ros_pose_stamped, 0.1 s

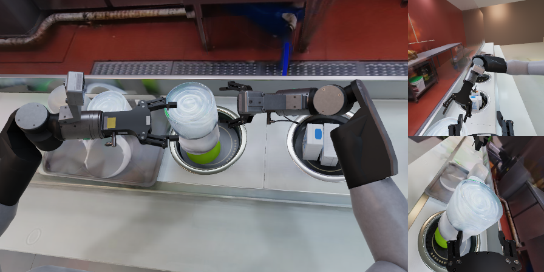R 538 -93 302, 22 89 -40, 87 1 50, 70. L 427 0 411, 19 -96 -22, -98 -18 -7, 70. Camera 103 -189 961, 46 19 -87, 10 -98 -16
right_pose: {position: {x: 0.5382, y: -0.0932, z: 0.3015}, orientation: {x: -0.486, y: -0.681, z: -0.510, w: 0.201}}
right_gripper: {position: 0.0704}
left_pose: {position: {x: 0.4270, y: 0.0001, z: 0.4106}, orientation: {x: 0.585, y: -0.519, z: 0.496, w: 0.378}}
left_gripper: {position: 0.0704}

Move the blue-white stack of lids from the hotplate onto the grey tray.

right_pose: {position: {x: 0.5381, y: -0.0931, z: 0.3014}, orientation: {x: -0.486, y: -0.681, z: -0.510, w: 0.200}}
left_pose: {position: {x: 0.4401, y: -0.0021, z: 0.3920}, orientation: {x: 0.608, y: -0.545, z: 0.475, w: 0.328}}
